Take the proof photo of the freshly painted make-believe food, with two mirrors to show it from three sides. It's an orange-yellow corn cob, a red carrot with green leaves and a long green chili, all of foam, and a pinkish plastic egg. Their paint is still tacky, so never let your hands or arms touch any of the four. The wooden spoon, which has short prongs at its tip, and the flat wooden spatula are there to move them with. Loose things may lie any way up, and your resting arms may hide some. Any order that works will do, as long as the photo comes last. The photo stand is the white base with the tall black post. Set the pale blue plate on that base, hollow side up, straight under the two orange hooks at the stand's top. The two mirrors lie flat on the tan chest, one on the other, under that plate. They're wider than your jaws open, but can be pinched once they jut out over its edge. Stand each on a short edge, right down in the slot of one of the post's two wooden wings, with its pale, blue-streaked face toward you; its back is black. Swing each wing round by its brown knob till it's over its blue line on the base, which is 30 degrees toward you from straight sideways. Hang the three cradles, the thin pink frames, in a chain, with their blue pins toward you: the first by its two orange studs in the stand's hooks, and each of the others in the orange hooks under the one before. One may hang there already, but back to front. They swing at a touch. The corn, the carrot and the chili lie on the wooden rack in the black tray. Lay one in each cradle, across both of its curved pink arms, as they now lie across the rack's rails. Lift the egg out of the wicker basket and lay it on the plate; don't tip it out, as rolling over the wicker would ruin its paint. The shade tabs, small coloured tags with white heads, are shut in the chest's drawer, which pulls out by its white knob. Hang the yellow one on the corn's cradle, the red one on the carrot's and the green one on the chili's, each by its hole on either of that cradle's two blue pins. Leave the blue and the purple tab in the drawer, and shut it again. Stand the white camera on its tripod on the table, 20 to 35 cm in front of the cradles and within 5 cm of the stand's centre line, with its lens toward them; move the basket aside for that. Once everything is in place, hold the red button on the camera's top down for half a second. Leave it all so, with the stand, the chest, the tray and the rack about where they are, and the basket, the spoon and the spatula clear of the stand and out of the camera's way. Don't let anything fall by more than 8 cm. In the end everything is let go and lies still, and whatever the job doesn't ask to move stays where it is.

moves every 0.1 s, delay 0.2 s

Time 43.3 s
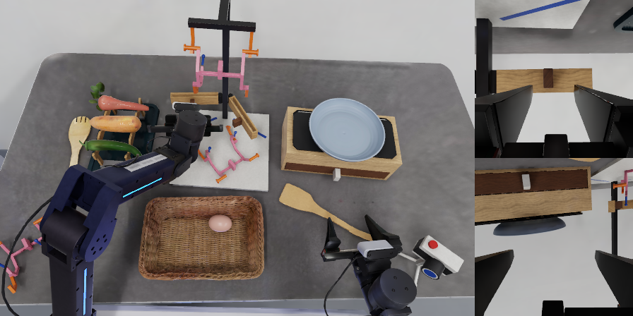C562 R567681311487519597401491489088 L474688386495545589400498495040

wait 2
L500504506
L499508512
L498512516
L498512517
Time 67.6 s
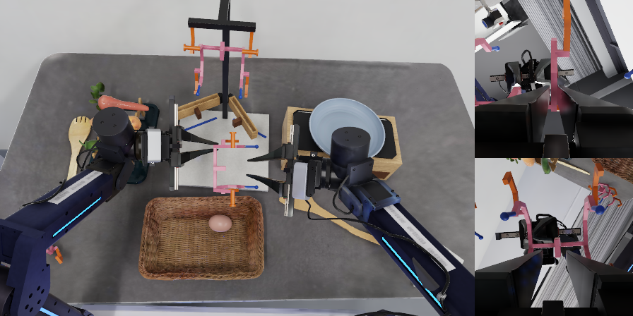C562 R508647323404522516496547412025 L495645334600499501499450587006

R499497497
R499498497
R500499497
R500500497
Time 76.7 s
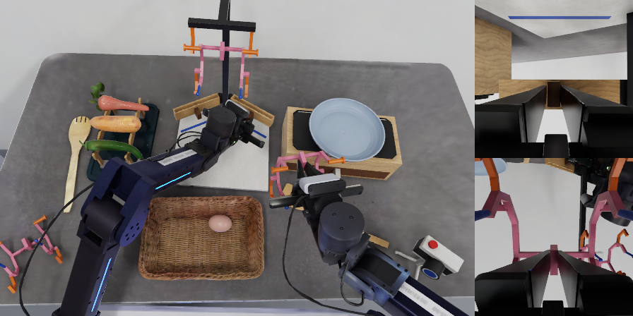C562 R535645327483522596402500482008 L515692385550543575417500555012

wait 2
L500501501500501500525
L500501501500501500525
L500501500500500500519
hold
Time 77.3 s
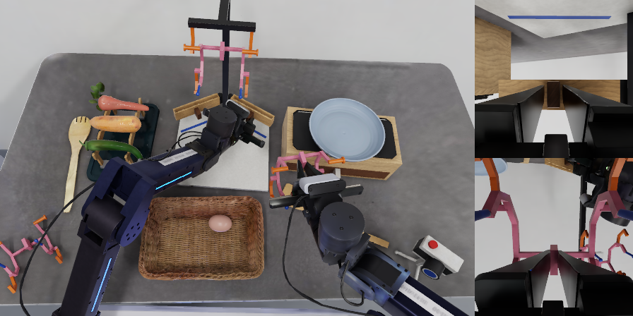C562 R535645327483522596402500482008 L515693386550543575416501555032

hold
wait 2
L494494490
L487489481
L478485475499499501494
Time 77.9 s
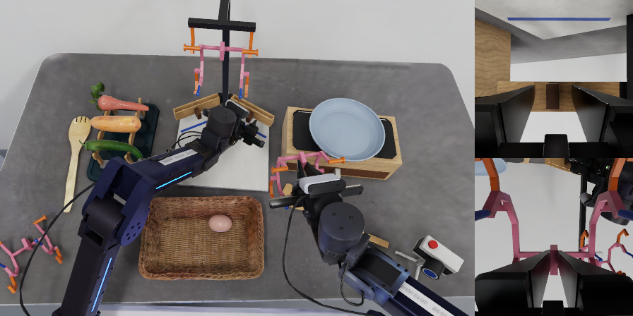C562 R535645327483522596402500482008 L514693384550544575416501555035

L472484473498498502494
R491496508499501500493 L457493470492494506500
R482493515499503500493 L445500469487491510500
R467490525499506501493 L438507466484490512500
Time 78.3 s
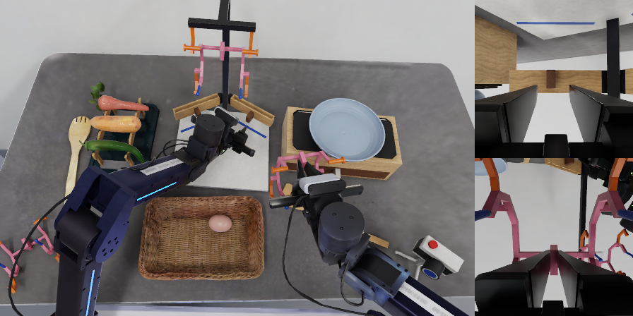C562 R534645328484522596401501483008 L504688373547548574416500554030

R458487531500509502493 L435510464483489512500
R449492534500511502493 L435512462482489512500
R446498533500512502493 L436512461481489512500
R445509528501511501493 L436512461480489512500
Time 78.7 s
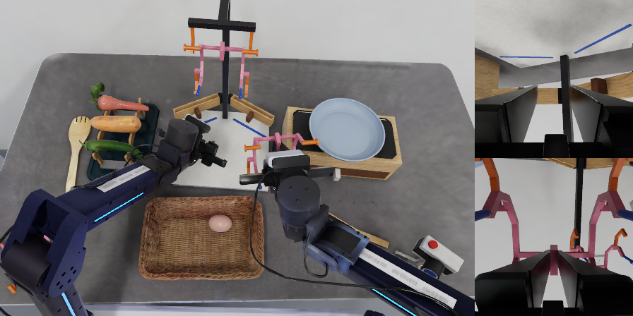C562 R518641339492523597400501492008 L481689361529567568410496543030

R446516523501510500493 L435511461480488512500
R461515525501508500493 L433509463478487510500
R474511530501506501493 L432506464477486509500
R491505531501504501493 L431502467476485506500
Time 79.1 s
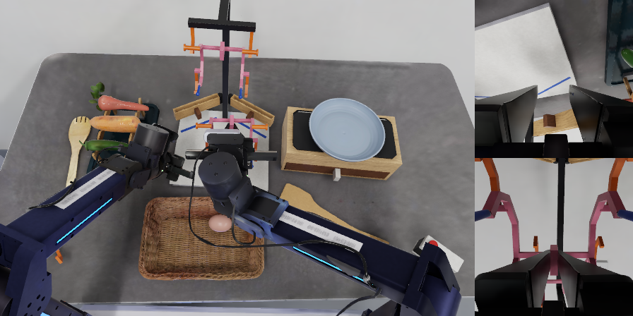C562 R497646349502523597400502502008 L458692348510585552405493531030

R498503528 L432498470477484504500
R500502517 L433496472477483501500
R498502507 L433497473477482500500
R497503501 L435497472479481497500
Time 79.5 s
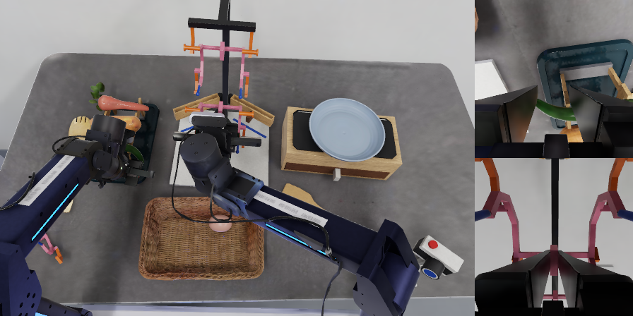C562 R495647359507521597400500507008 L434691340497595531401492513030

R497503501 L436497470481479496500
R497503501 L438498466483478494500
R497504501 L440499463484478493500
R498503501 L445499457485477492500
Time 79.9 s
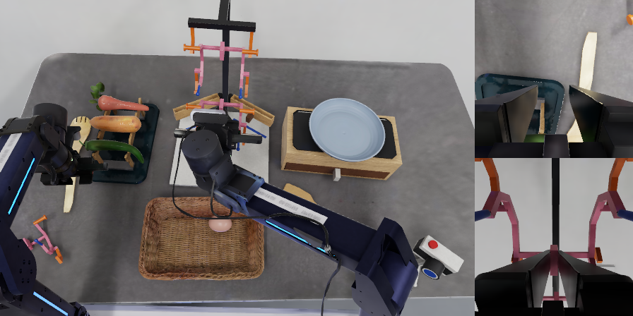C562 R495647360506521597400500507008 L404690331495600504401496483030

R499502500 L449499453486477492500
L458500449488477492500
L464502449489478492500
L480512460492485493500
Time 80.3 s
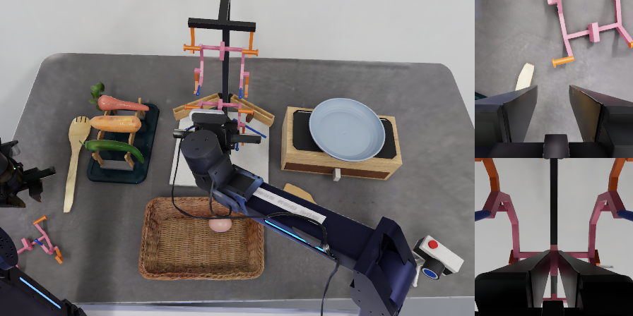C562 R495647360506522597400500506008 L382691316505599488412499453030

L493522471495491495500
L502526484498497497500
L503524491
L503513496
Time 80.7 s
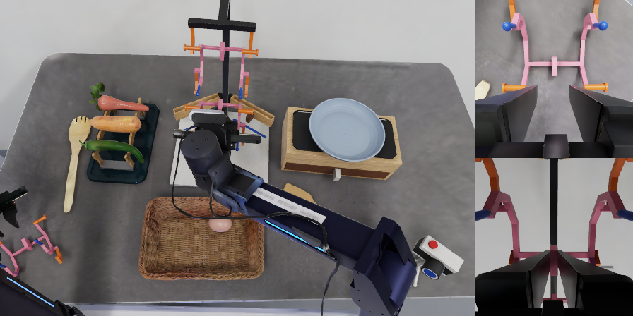C562 R495647360506522597400500506008 L376698304513598482420499440030

L503504498
L503499498
L504499497
L504499496
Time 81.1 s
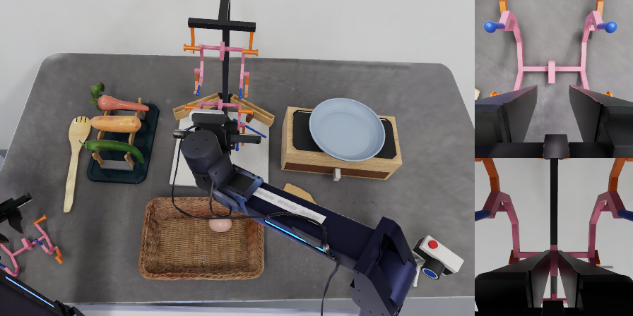C562 R495647360506522597400500506008 L376702304512598483420499440030

L504498496
L503498497
L502499498
hold
hold
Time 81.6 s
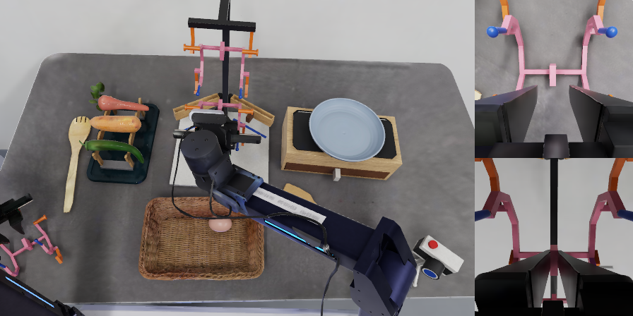C562 R495647360506522597400500506008 L377701303513598482420500440030

hold
R500500509
R501499517500501500493
R502500522
R503500521
R502500520
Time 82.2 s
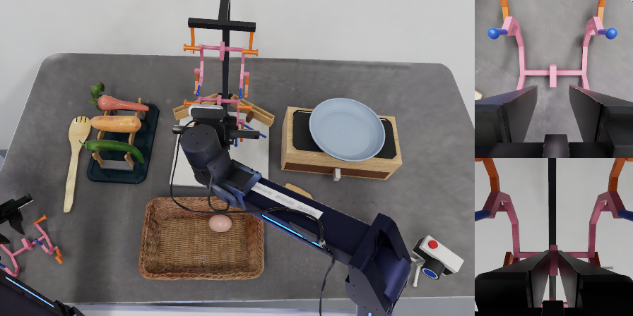C562 R495647363506522597400500506008 L377701303513597482420500440030

R502500520
R502502518
R501505516
R500508510
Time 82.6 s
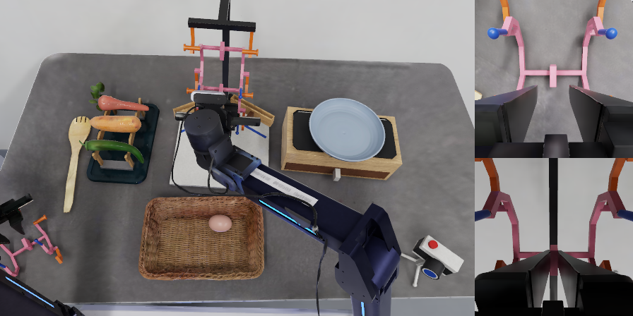C562 R496648372507522597400500507008 L377701303513597482420500440030

R500510505
R500506502
R501503501
hold
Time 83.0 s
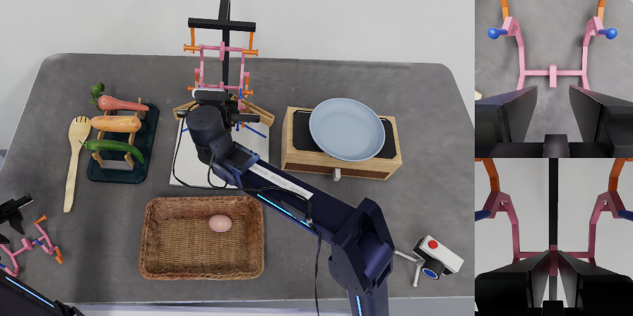C562 R495650374506522597400501506008 L377701303513597482420500440030

hold
hold
hold
hold
hold
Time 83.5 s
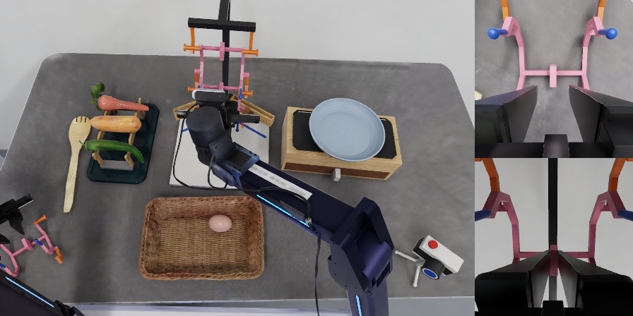C562 R495651374506522597400500506008 L377701303513597482420500440030

hold
R501501500499500500519
R501501501499500500519
R501501500500500500514
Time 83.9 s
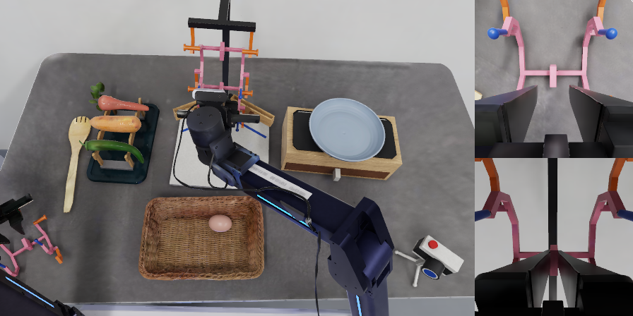C562 R495651374506522597400500506010 L377701303513597482420500440030

R499499500
R498498500
R498498500
R499498500
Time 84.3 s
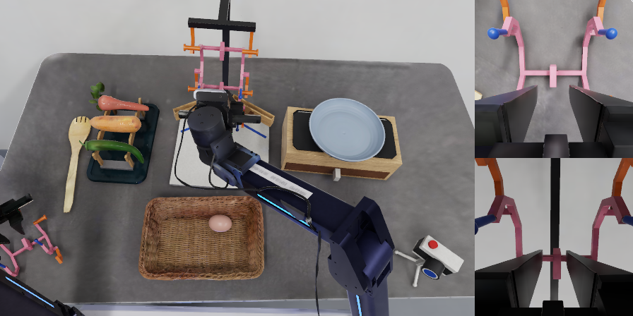C562 R496651374507523597400501507025 L377701303513597482420500440030

R499496490
R498495480
R498492470
R499491468
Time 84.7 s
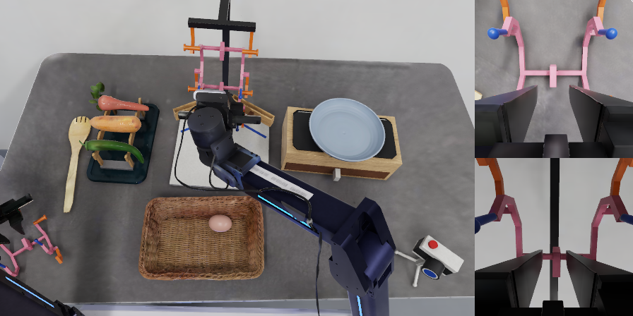C562 R496651373506522597400501506025 L377701303513597482420500440030

R507491462497499493500
R513491457494496485500
R528494469489490470500
R539499483486485459500
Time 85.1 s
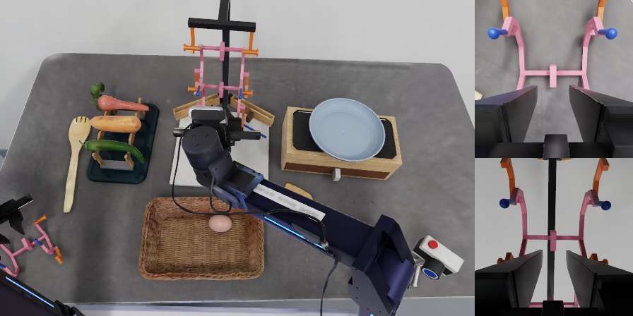C562 R496646357503525597400507502025 L377701303513597482420500440030

R553508492482480453500
R558513493480477452500
R564517493480474456500
R566520493479473460500
